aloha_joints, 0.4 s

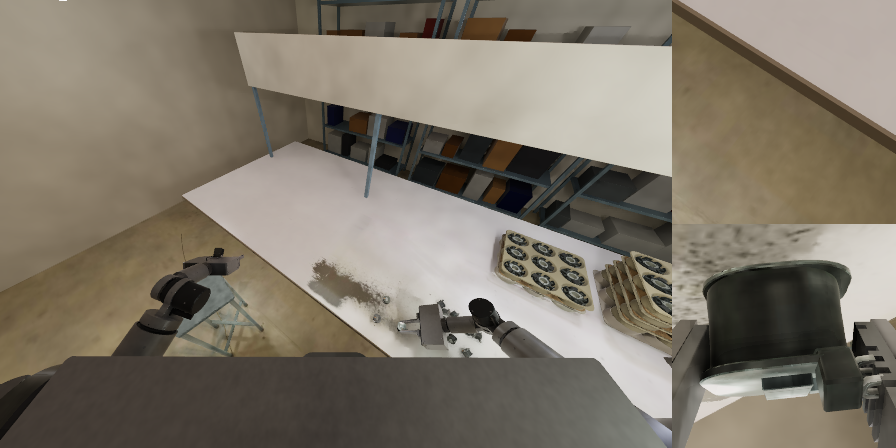R joints 105 -77 64 53 79 -56 -92, 305 -280 46, 13 76 -63, -96 25 11, 32. L joints -82 -88 111 -116 18 62 -22, 507 421 244, 75 -1 -66, -1 -100 1, 78. Torso joints 140. Base. Camera 80 -1 890, 69 0 -72, 0 -100 1
[-1.429, -1.539, 1.943, -2.027, 0.320, 1.080, -0.390, 1.00, 1.833, -1.348, 1.124, 0.919, 1.383, -0.979, -1.599, 0.41, 0.140, 0.000, 0.000, 0.000]

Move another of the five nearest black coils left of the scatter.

[-1.429, -1.539, 1.943, -2.027, 0.320, 1.080, -0.390, 0.98, 1.847, -1.365, 1.127, 0.848, 1.397, -0.974, -1.658, 0.00, 0.140, 0.000, 0.000, 0.000]
